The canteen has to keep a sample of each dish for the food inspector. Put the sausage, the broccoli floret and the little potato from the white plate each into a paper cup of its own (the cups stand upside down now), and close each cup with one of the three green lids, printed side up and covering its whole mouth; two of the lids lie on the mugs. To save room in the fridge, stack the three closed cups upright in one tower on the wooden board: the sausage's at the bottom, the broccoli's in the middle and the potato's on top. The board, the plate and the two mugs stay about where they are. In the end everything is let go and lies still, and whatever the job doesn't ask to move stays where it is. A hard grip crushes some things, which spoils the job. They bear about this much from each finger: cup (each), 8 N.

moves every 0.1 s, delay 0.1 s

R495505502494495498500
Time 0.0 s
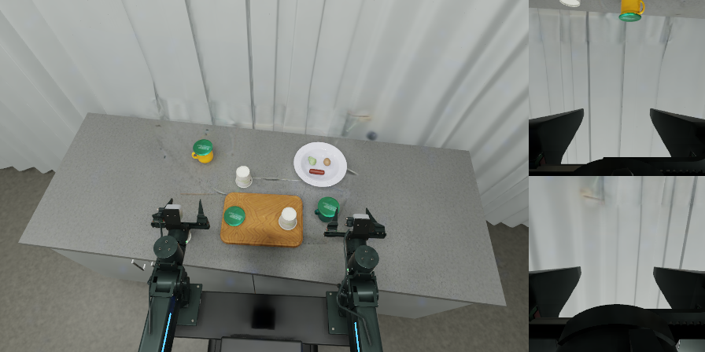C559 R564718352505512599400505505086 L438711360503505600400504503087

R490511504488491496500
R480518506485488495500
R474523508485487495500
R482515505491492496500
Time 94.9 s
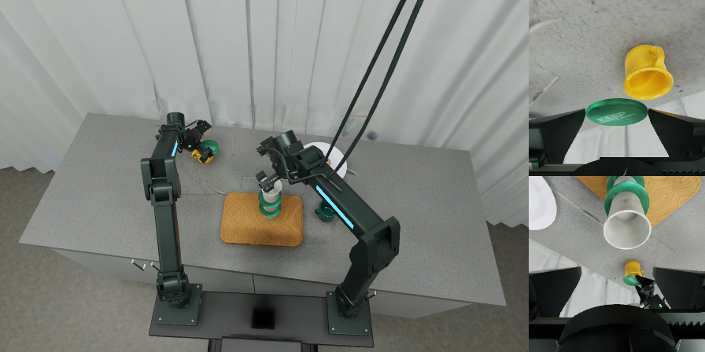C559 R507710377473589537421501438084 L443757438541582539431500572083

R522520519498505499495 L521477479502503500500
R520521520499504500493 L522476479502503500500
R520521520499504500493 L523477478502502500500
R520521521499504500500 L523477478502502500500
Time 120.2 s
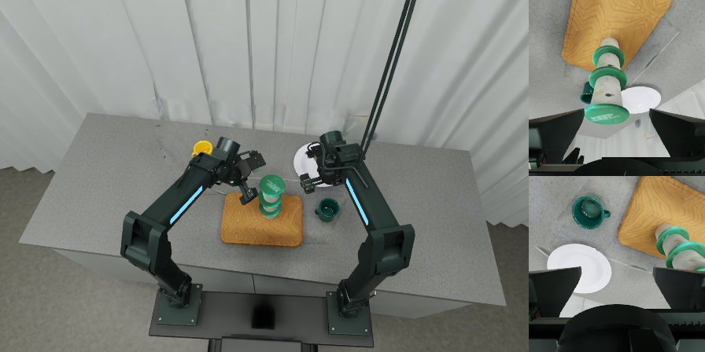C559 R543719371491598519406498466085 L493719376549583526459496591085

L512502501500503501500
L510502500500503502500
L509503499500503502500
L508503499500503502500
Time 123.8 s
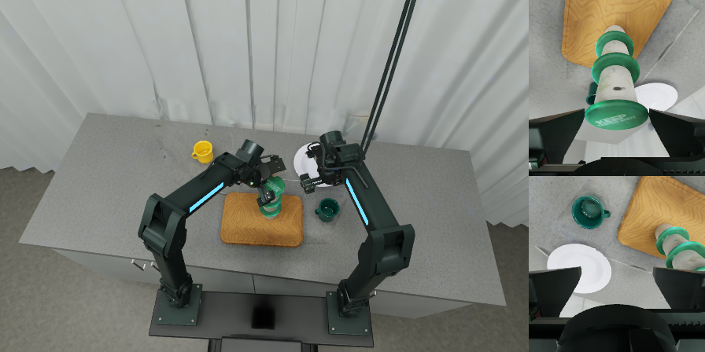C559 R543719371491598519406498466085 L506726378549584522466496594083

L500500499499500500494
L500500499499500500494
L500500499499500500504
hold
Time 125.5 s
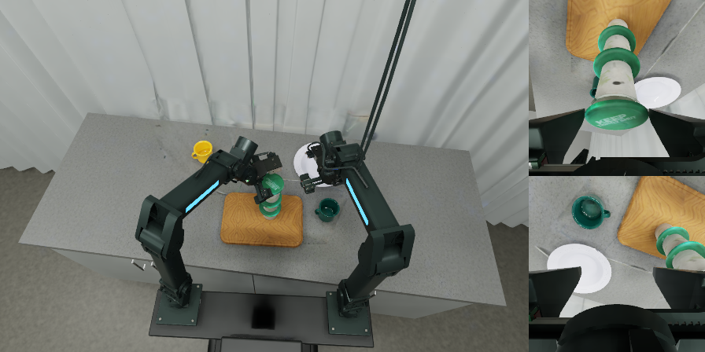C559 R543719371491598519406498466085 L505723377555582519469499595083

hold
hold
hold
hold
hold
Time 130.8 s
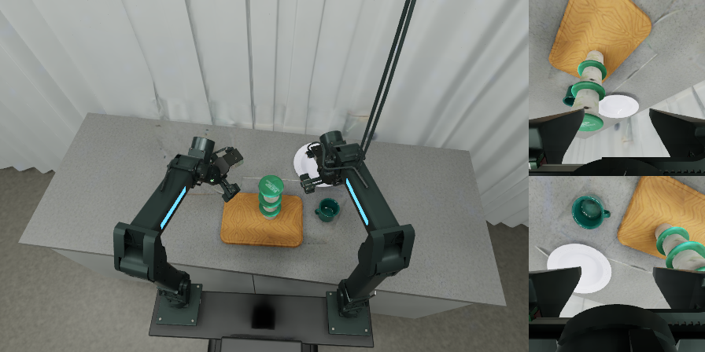C559 R543719371491598519406498466085 L475719379546583533444498583085

hold
hold
hold
hold
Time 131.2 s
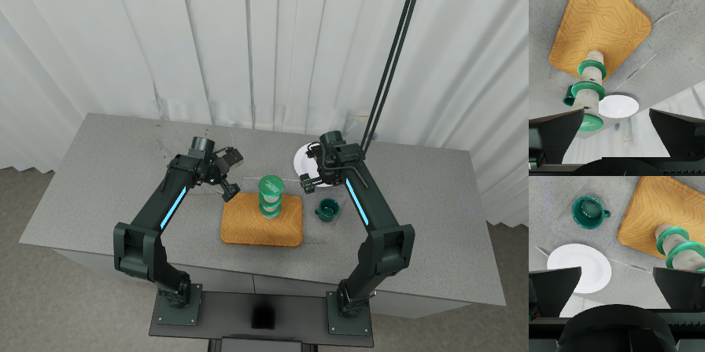C559 R543719371491598519406498466085 L475719379546583533444498583085

hold
hold
hold
hold
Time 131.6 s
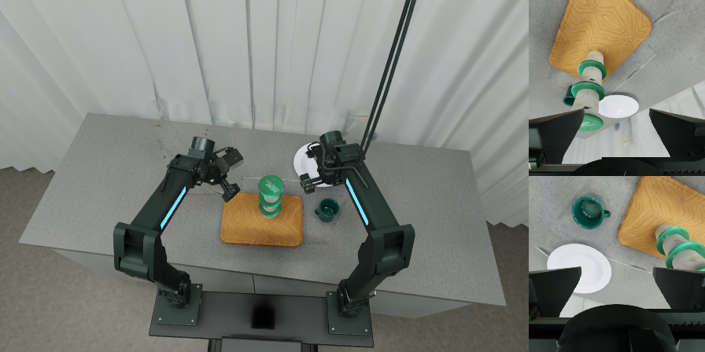C559 R543719371491598519406498466085 L475719379546583533444498583085

done
